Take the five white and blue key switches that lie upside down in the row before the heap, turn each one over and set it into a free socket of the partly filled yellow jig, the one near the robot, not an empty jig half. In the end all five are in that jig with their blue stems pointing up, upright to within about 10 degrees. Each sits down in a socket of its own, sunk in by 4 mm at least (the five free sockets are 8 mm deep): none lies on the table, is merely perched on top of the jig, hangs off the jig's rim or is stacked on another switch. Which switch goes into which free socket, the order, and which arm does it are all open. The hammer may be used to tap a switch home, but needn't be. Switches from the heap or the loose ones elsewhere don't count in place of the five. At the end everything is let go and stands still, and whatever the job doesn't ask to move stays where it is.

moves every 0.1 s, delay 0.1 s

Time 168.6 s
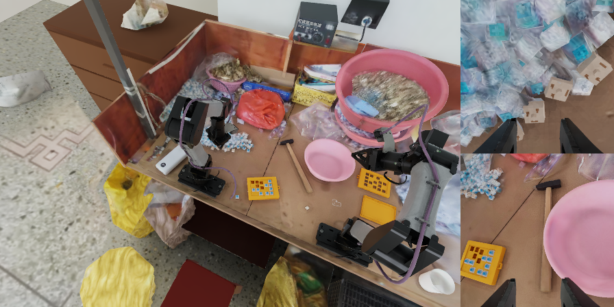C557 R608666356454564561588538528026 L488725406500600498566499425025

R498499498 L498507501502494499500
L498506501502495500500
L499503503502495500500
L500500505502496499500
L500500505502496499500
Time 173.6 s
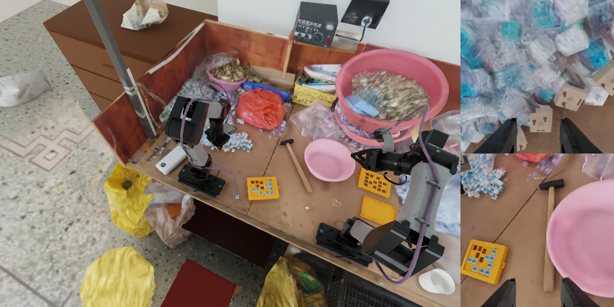C557 R607666356453564561588538529026 L487727407501600500570500429025

L500506500
L500504500
L500502500
hold
hold
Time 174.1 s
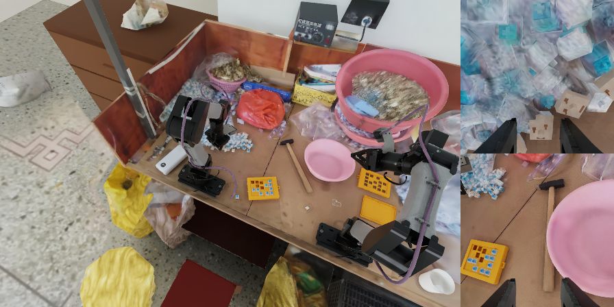C557 R607666356453564561588538529026 L487729407501600500570500429025

hold
L500501500500501500484
L500501500500501500484
L500501500500500500492
hold
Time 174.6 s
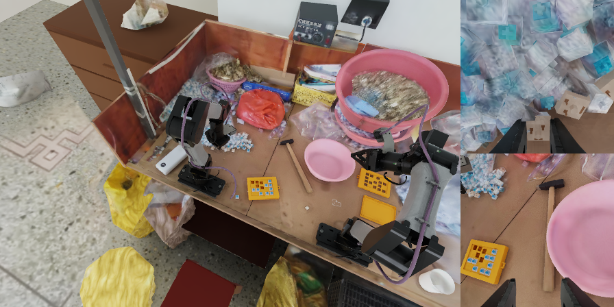C557 R607666356453564561588538529026 L487729407501600500570500429013

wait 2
L500496500500501500504
L500491499
L501486499497500496500
L502480498495499492500
L508472497492498486500
L516466493489498481500
R493502500503497501500 L524463485486498478500
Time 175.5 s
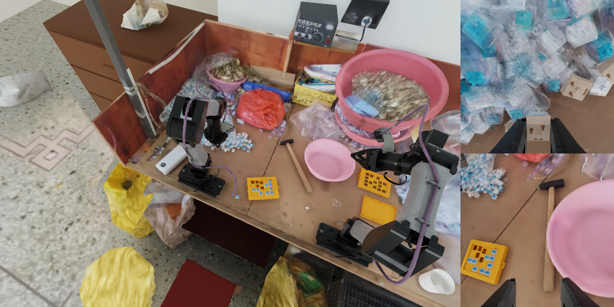C557 R607666356453564561588538529026 L486725407506600495573492432013

R486503500506494501500 L529462478485498476500
R473506499510489502500 L534462471484499476500
R464510499513486502500 L538461468484498475500
R472508501511489502500 L531468475488498480500
R475506504512490502500 L533468475488497481500
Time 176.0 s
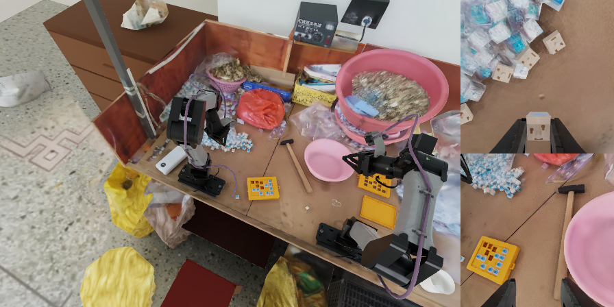C557 R599668354445558560584536542026 L494715401530593481571465439013

R475505507514489503500 L536467474488497481500
R475507505512489503500 L534468476489497482500
R474506505512489503500 L536467475489496482500
R474503506514490502500 L538466474488495481500
R474504506513490502500 L538467474488495482500
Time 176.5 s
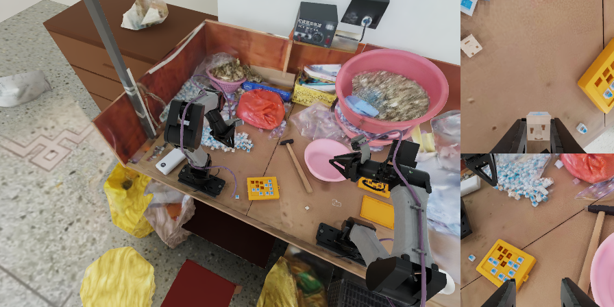C557 R588669354435547559575529559026 L504708393546584471565446446013

R474505506513490502500 L538467472487494482500
R475503508514490502500 L539467470486494482500
R475505507514490502500 L538469470486494482500
R474504507515491502500 L539469472486494482500
R474502507516491502500 L540469474486494481500
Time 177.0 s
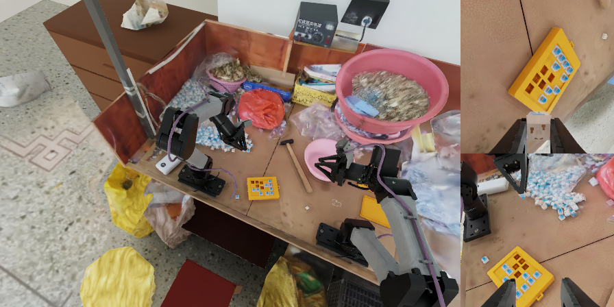C557 R576672353424538553563521575026 L517699383561571464555430455013

R475501508516492502500 L539469475486494481500
R479501510515494501500 L540468475486494481500
R481501511514495501500 L541466476486494480500
R483502511513497501500 L540465478486494481500
R486503511511498501500 L541463480486494480500
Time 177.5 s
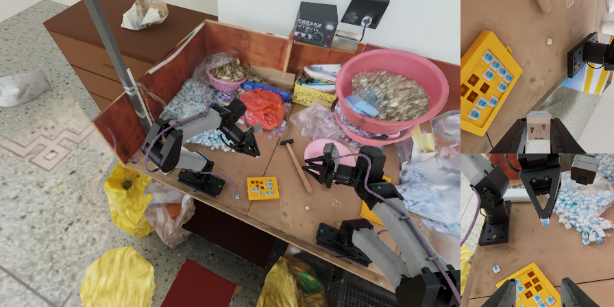C557 R565673352415528544548511587026 L529693372573554459545416469013

R489503510510499500500 L542461481486494480500
R491502510509500500500 L540461482488495480500
R493503509508501500500 L536460487490495480500
R496504508506502500500 L532461492492494482500
R498504508505503500500 L527464495494495483500
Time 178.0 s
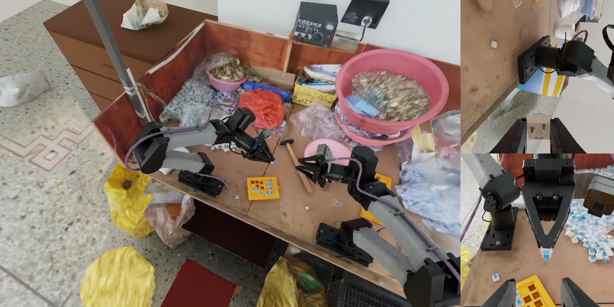C557 R560673353411523541542503591026 L541687362582535455532406486013

R499504508503503500500 L522467496496496485500
R499505507502503500500 L518472497498496486500
R500506507501503499500 L515475496499497488500
R501506506501503499500 L512477496499498489500
R501506506501504499500 L511478497499498489500
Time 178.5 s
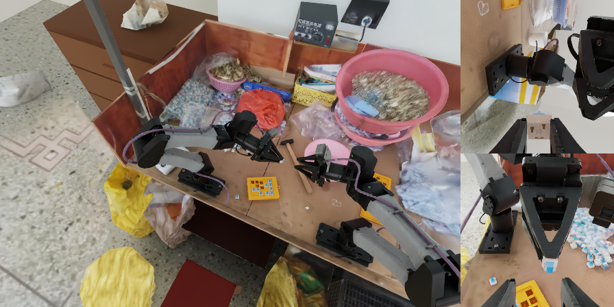C557 R559673353411521540542501591026 L547681360587524457523403493013

R501505506501504499500 L509481497500499490500
R501505506501503499500 L509481496500499491500
R502506506501503499500 L508481495500500490500
R502505506501503499500 L506482496501500491500
R502505505501503499500 L504484497501500492500
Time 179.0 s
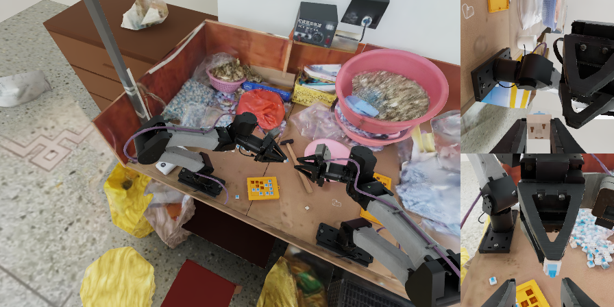C557 R559673353411521541542501591026 L550679359589519459519402496013

R502505505501503499500 L503484498502500493500
R502505505501503499500 L503486498502501493500
R502505505501503499500 L502486497502501494500
R502505505501503499500 L502487497502501494500
R502505505501503500500 L502487497502501494500
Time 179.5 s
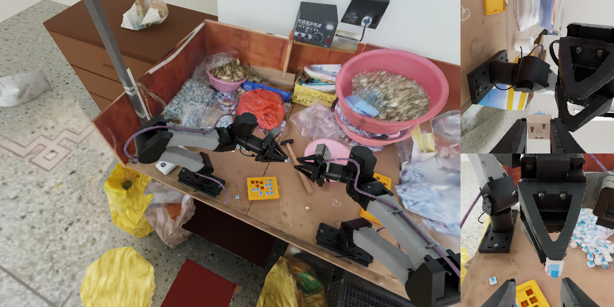C557 R559673353411521541542501591026 L550679359590518459518402497013

R501504505501503500500 L501487497502501494500
R501502504 L501487497502501494500
R501500503 L501487497502502494500
L501487497502502494500
L501487497502502494500
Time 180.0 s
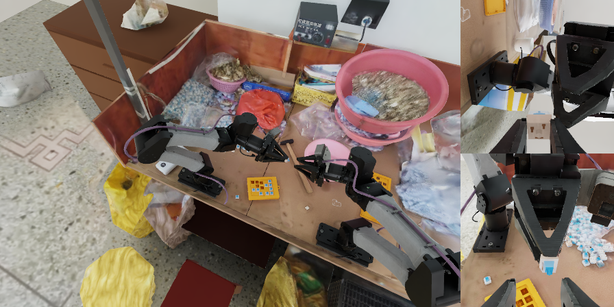C557 R559674354412521543544500590026 L551679359590518460518402497013

L501487497502502494500
L501487497502502494500
L501488497502502494500
L501489496501502495500
L500492497501501497500
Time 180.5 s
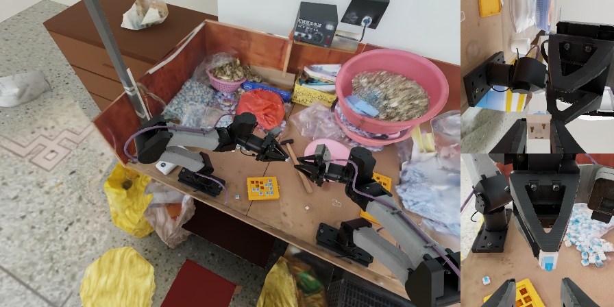C557 R560674354412521543544500590026 L551677359590516460515401496013

L500494497
L500495498
L500495498
L500495498
L500495498
L500495499
L500495499
L500495499
R496497503502500504500 L503491498499500494500
R492494506504500508500 L505488497497500490500
R490492507504500509500 L506487497496500489500
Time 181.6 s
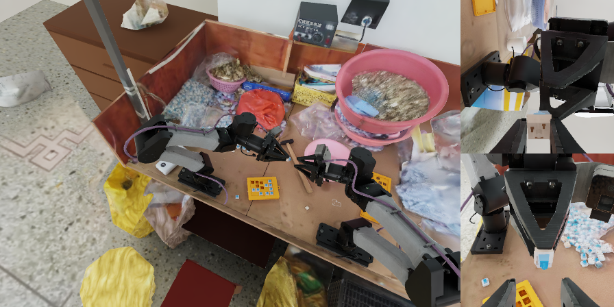C557 R559675355412520544545501589026 L551676358590513459512401496013

R491488507505500509500 L506488497496500490500
R493483507507500508500 L505485498497499490500
R496486505506500506500 L503486499498499492500
R497488503505500504500 L502491501499499495500
R498492501503500502500 L501494502499499497500
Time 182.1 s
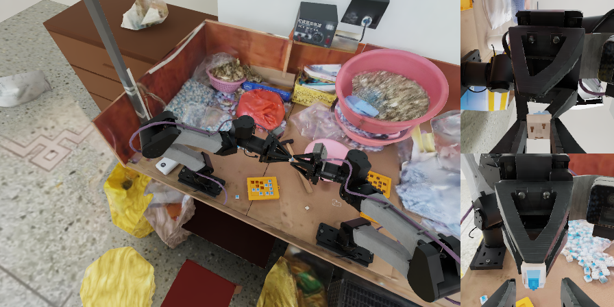C557 R557674357411512544544502590026 L553673357590503457503400500013

R499495500 L501498501
R499497499
R499498499
R499498499
R499498499 L501502501
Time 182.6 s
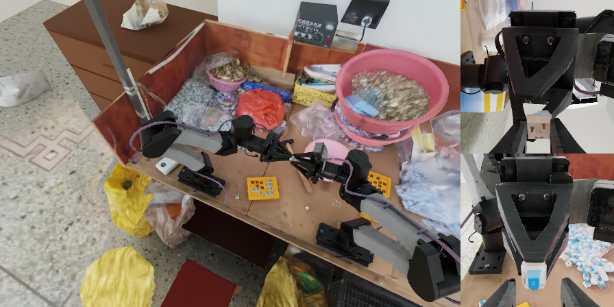C557 R556673357411510544544501590026 L553672357590500457501400501013

R499498499 L501502501
R499498499
R499498500
R499498500
hold
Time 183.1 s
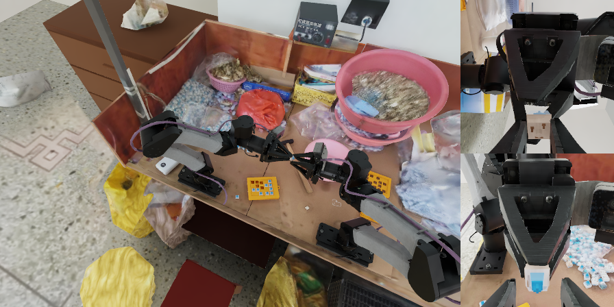C557 R556673357411510544544501590026 L553672357590500457501400501013

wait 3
R500498500
R500497500
R500497500
R500497500
R500498500500500500483
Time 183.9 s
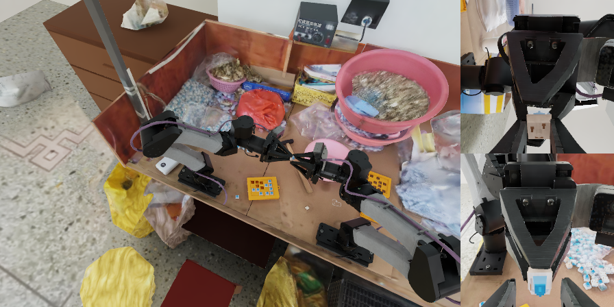C557 R556673357411509544544501590026 L553672357591501458501400501013

R500498500500500500483
R500498500500500500492
R500498500
hold
hold
R500498500500499500506
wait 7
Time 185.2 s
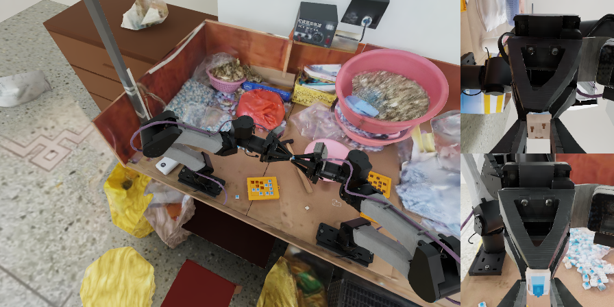C557 R556672357411509544544501590014 L553672357591500458501400501013

hold
hold
hold
hold
hold
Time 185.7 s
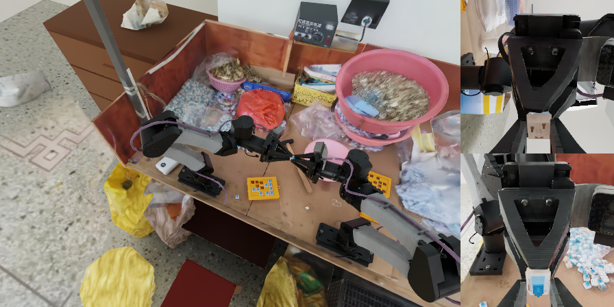C557 R556672357411510544544501590014 L553672357591500458501400502013

L500500500501500500514
L500500500501500500512
L500500500501500500507
hold
R501502500
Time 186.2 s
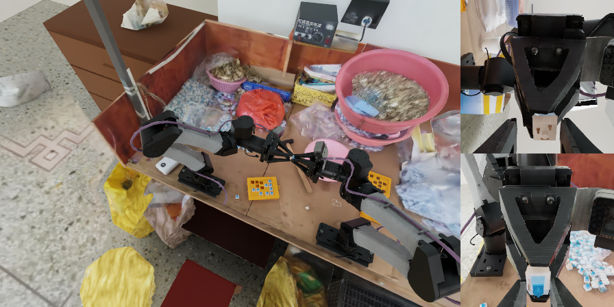C557 R556672357410509543543501590014 L553672357591500458501400501024

R501502500
R500502500
R500502500
R502502499 L495499503
R503502499 L491499505
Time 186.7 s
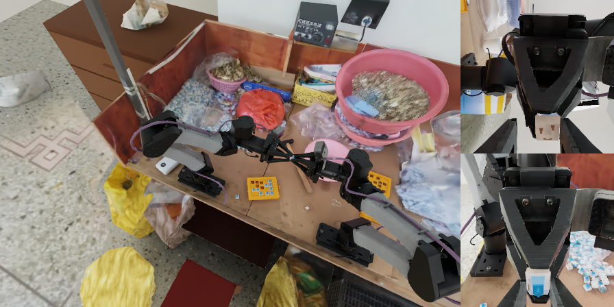C557 R556672357410509543543501590014 L553673357591501458501400501024

R497512499499499492500 L484500507502500504500
R490523500497497484500 L479503509504500509500
R486531501496496478500 L471510512506501517500
R484538502495496474500 L466514515508502523500
R492537501495498479500 L473516510505503520500
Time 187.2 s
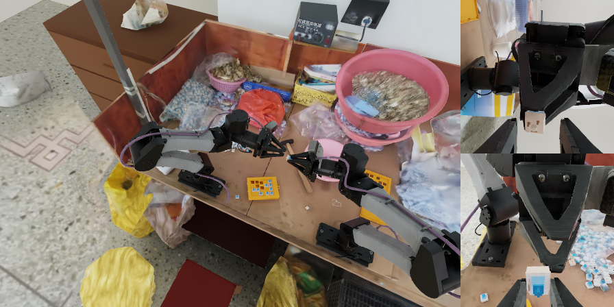C557 R552673357410519538538495592014 L547670363592508462506400494024

R495539501495499478500 L469525506504505522500
R495535500497499478500 L465532507503506524500
R493530500497498480500 L467524508503505521500
R494531500497498479500 L465522508504506519500
R495532500497498478500 L461526505503507519500
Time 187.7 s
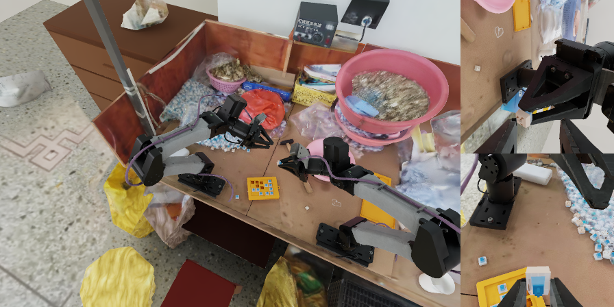C557 R547683358415542533532491594014 L536675372588534467530406484024

R495531500497498479500 L461523506503506518500
R495531500497498479500 L461522506504506517500
R497532499496498479500 L461522505504507517500
R496530499496498479500 L461521508506506516500
R497530499497498478500 L461522509506506517500
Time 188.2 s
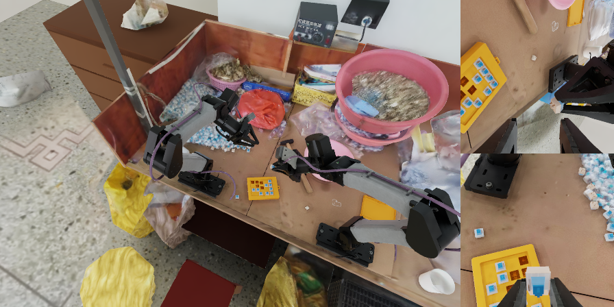C557 R542691359425561527525488596014 L524685380577555469551417479024

R497530498497497478500 L461523510506506517500
R498530498497497478500 L462523511506505518500
R498531498497497478500 L463524513506504518500
R499531497497497477500 L464524514506504519500
R499530497497497478500 L465524515505503518500
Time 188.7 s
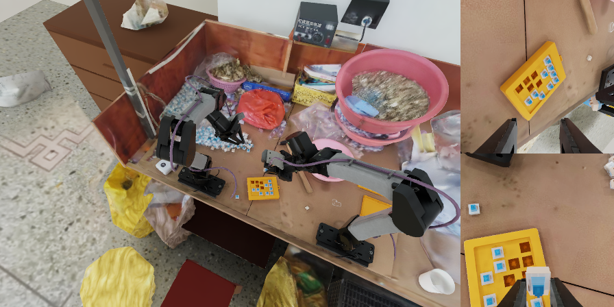C557 R536699361439576521516486598014 L511694388563573475566432469024

R500530497496497477500 L465525517505503519500
R501531497496497476500 L464526518506502519500
R501529496496497477500 L467526518506502518500
R502531495496497476500 L467528519507501519500
R503531494496496475500 L467531518506501520500
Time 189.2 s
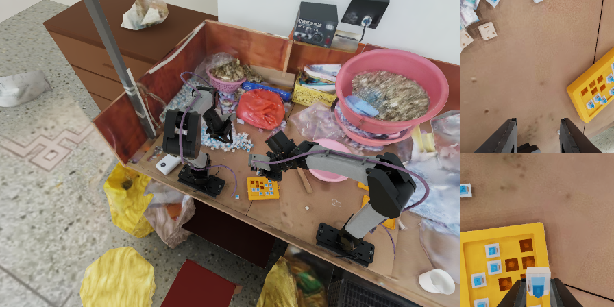C557 R531708362457589516508486599014 L499703396546587482578451462024

R504529494496496477500 L469529514505500518500
R506527493496497477500 L470530514505499519500
R509524493496497479500 L472529513505499519500
R509522493497497481500 L474528511504499518500
R512518492497498484500 L481520507502498513500
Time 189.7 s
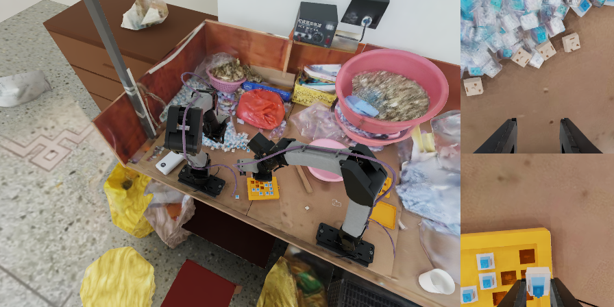C557 R525715363474596513501487599014 L489713403525596491586473457024

R513516491497498485500 L483517505502497512500
R513514492497498486500 L486515503502497511500
R511514493497498487500 L486516501501497511500
R511514492497498488500 L488515500500497510500
R512512491497499489500 L491511499499496507500
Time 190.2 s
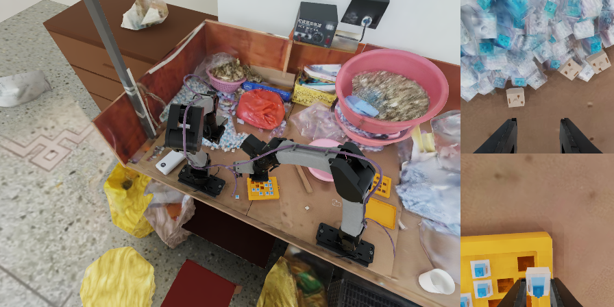C557 R524718363482598512498488599014 L484719407512599498588488455024

R513511491497499490500 L492510497499496507500
R512511491497499490500 L493510496499496507500
R511511492497499490500 L492512495499496507500
R511511491497499491500 L493510495499496506500
R512510491497499491500 L493509496499496506500
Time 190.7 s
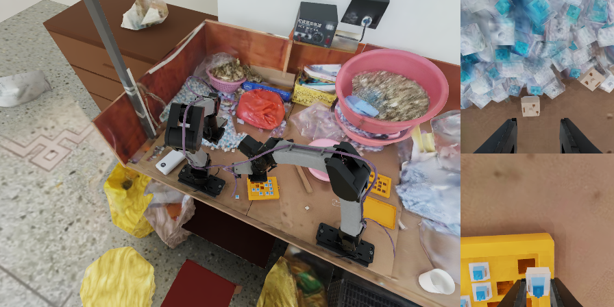C557 R524719363486598511497488599014 L482721408506600501589495454024

R513509491497499492500 L494508496498496506500
R513509492497499492500 L495507495498496504500
R512509492497499492500 L495507493497496503500
R512509492497499493500 L496506492496496502500
R512509492497499493500 L496505492496496502500
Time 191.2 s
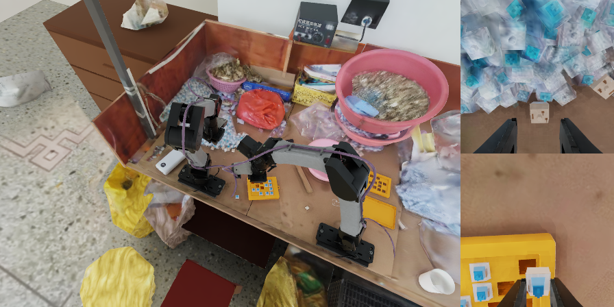C557 R524719363486598511496488599014 L481723409503600504589499455024

R512509492497499493500 L497504492496496502500
R512509492497499493500 L497504492496496502500
R512509492497499493500 L497504492496497502500
R512509492497499493500 L497504492496497502500
R513509492497499493500 L497504492496497502500
R511508492497499493500 L497504492496497502500
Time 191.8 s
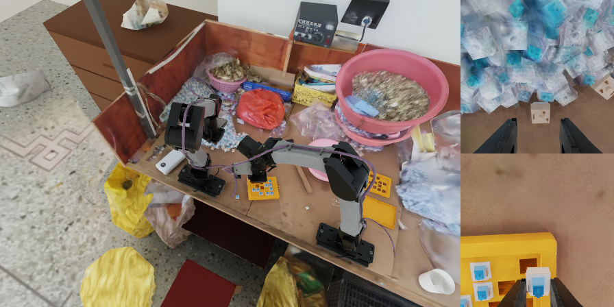C557 R524720363487599510496489599014 L481723409502600504589500455024

R509506494498499495500 L497504492496497502500
R507505495499500496500 L497504492496497502500
R505504496499500497500 L497504492496497501500
R505504496499500497500 L498503493497498501500
R505504496499500497500 L498502494
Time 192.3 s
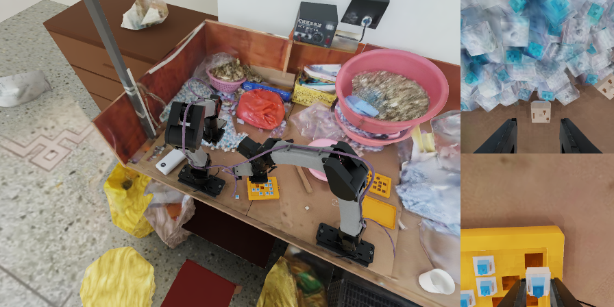C557 R526721362490599509496490599014 L481723408501600502590500456024

R505504496499500497500 L499501495
R505504496499500497500 L499500496
R505504496499500497500 L499500496
R505504496499500497500 L499500496
R505504496499500497500 L499500496
R504503497 L499500496
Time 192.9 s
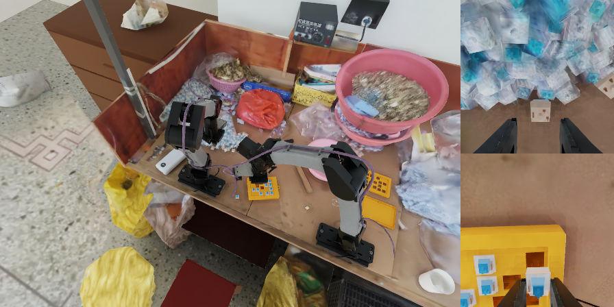C557 R526721362491599509495490599014 L481724408501600502590500457024

R503502497 L499500496
R503502498 L499500497
R502501498 L499500498
R502501499
R502501499
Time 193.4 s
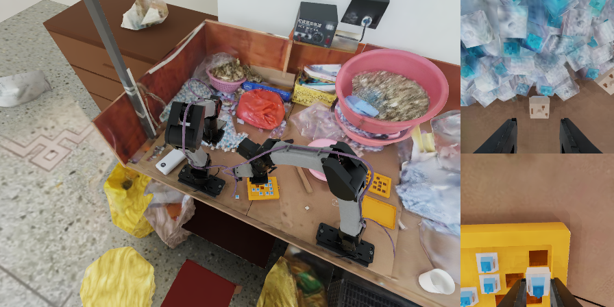C557 R526721361492599509495491599014 L480724407501600501590500457024

R502501499
R503503503498501500500 L499504499
R505504507498501501500 L499509499
R505504507 L499508499
R502502505498501501500 L500508502
R500502503498501500500 L500507506
R498504501497500499500 L500506506
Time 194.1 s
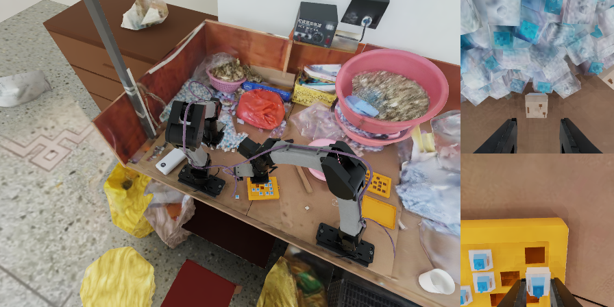C557 R527723362494599508495491600014 L480726405500600498590499457024

R497504500496500499500 L500504505
R498504499496500498500 L501501505503502499500
R498504498496500498500 L501501505
R499504498496501498500 L501500504
R500504498496501499500 L501500505
